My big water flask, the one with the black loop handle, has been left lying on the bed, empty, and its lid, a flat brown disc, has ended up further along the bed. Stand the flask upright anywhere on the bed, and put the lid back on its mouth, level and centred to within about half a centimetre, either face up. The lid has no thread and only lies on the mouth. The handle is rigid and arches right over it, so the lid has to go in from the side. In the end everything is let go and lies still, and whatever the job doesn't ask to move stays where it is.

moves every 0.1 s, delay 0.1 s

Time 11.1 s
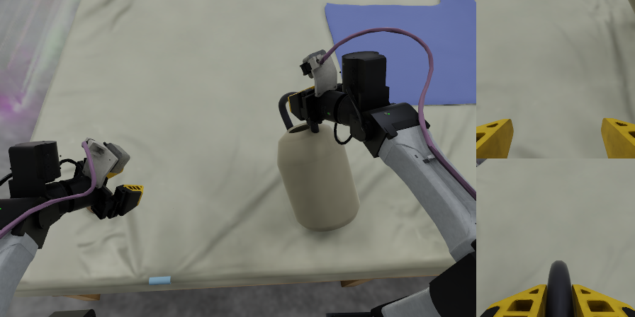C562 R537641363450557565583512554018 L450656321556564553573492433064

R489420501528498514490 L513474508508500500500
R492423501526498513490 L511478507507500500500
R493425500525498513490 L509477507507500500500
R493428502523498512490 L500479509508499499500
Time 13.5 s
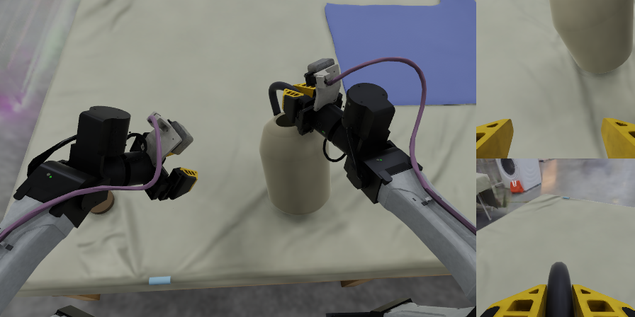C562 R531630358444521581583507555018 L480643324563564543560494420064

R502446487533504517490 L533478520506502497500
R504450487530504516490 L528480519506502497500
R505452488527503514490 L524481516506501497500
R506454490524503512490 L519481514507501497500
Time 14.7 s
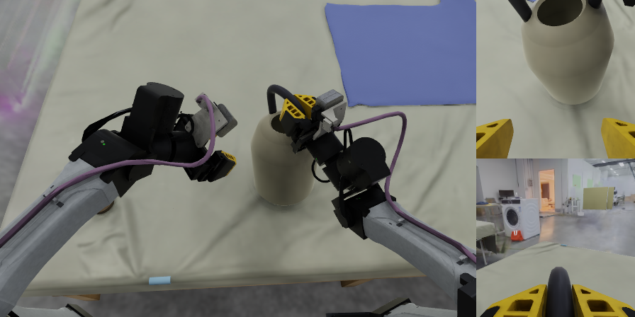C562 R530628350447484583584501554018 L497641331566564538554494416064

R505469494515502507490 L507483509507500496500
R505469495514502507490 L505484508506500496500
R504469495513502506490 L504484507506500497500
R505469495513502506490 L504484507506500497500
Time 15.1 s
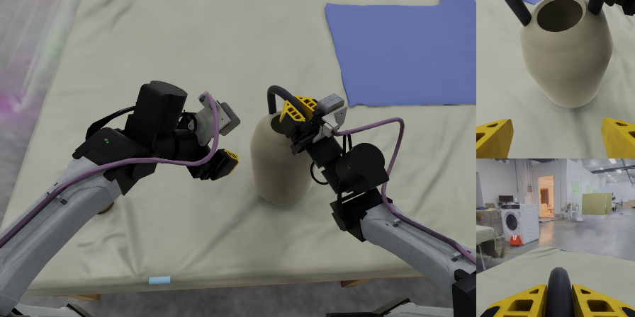C562 R531628350448481583584501554018 L499641332566564539554495416064

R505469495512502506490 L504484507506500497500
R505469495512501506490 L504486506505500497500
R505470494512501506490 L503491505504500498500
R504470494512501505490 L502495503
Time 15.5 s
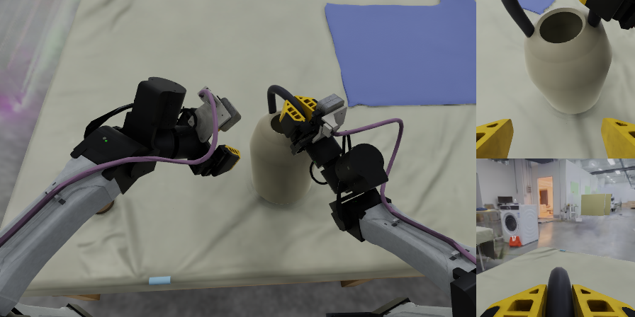C562 R531628350448480583585501553018 L499638333568561541554497416064

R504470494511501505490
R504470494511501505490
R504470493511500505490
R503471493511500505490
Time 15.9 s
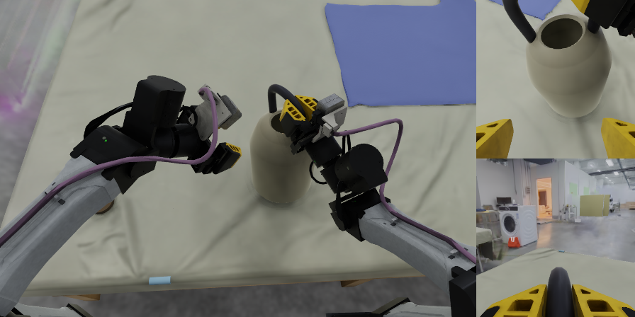C562 R531628350449479584585501552018 L500637334568560542554497416064

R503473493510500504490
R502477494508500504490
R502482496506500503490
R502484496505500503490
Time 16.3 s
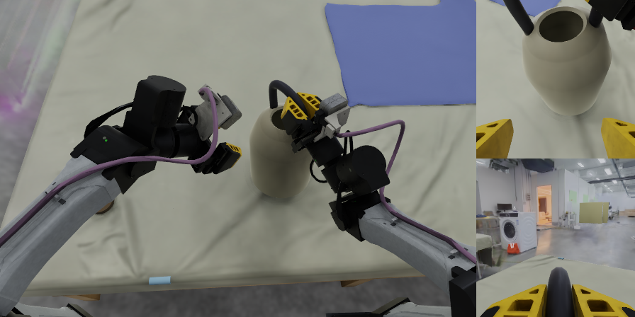C562 R531625350450475583585500552018 L500637334568560542554497416064

R502484496505500503490
R502484496505500503490
R502489496505500503490 L486507497500499500500
R502493496505500503490 L472512495500498500500
R502493497505500502490 L474512494
R502499497504500502490 L467510491500498499500
R501505498 L466507489
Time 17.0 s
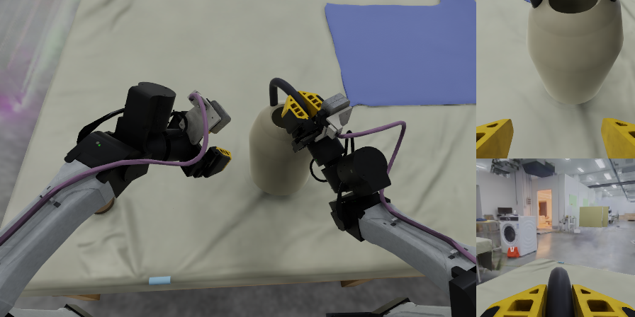C562 R531623349450472582585500552018 L494641334566562543557497418064

R501509499 L463511486502500498500
R500515500 L459513488502499499507
R500521501 L461513488502500499507
R500525501 L463514488
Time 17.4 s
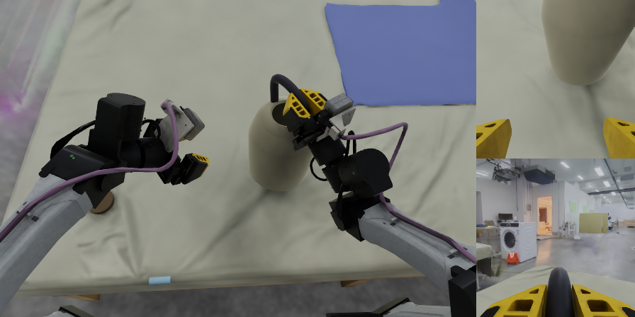C562 R532621349450468581585499552018 L482645332564562546561496421069

R500528500496500498490 L462515487502501499500
R501527499495500497490 L463516485502500498500
R502525498495500497490 L464516485
R503524497495500497490 L464516485502500498506
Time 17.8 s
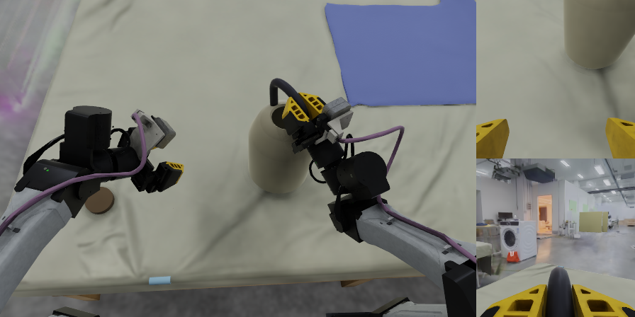C562 R532624349450469581585500552018 L468651331562562549564496423071

R504523495494500497490 L465516486503500499506
R505522494494500496490 L466517485502501499500
R506519493494500496490 L466518485502501499500
R507517493495500496490 L466519485502500498500
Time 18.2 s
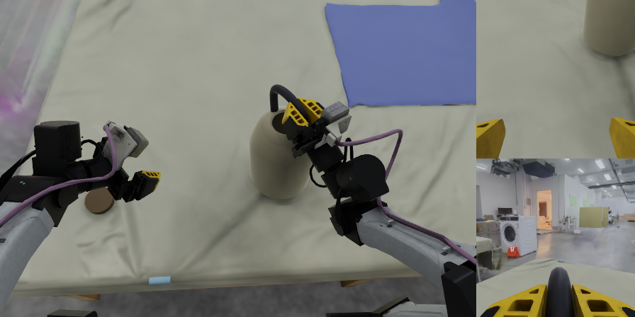C562 R532627348450472582585500552018 L455656330559561553568497427076

R507516493495500497490 L468521482501500498500
R506518493495499496490 L469521482501500498507
R506520493494499496490 L470520483502501498507
R506521494493499496490 L471521483501501498500
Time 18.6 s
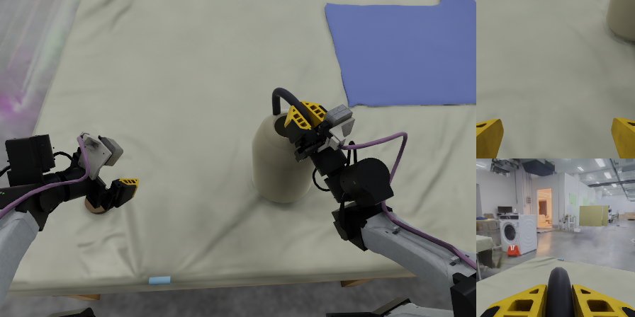C562 R533627346450473582585500552018 L441662328556561557573498431081

R507521495493500496490 L472524483500500498500
R507521496494500496490 L472528483499500497500
R508521496494500496490 L474530482498499496500
R508522496494500496490 L474531483499499496500
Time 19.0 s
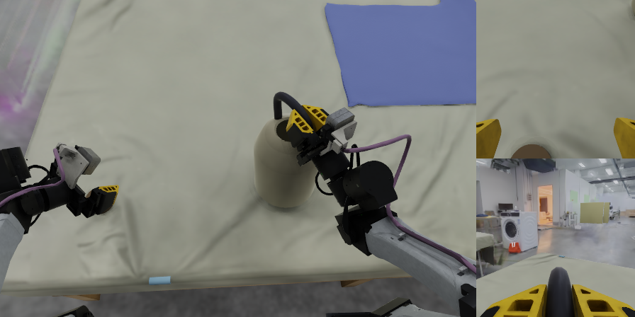C562 R534627344449475582585500553018 L429668327551561561576500435082

R507522496494500496490 L476531484500499496500
R507521496494500496490 L476529485501498496500
R506521497494500496490 L479530487501498497500
R506520497494500496490 L484528488502498497500
